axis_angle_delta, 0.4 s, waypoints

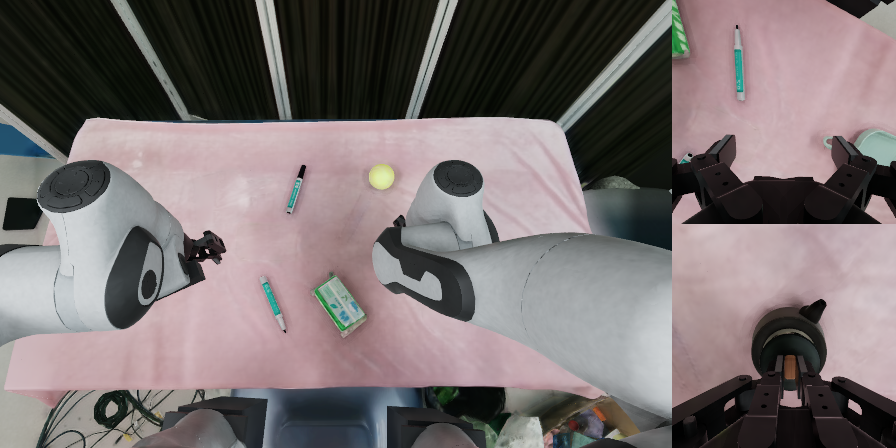R 424 -178 103, 0 0 -100, -68 -73 1, 10. L 321 254 228, 0 -1 -100, -48 88 0, 85. Camera 163 -14 881, 37 1 -93, 5 -100 1

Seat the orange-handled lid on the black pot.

right position: 0.1 0.1 -0.3; gripper: 0.0
left position: 0.0 0.0 0.0
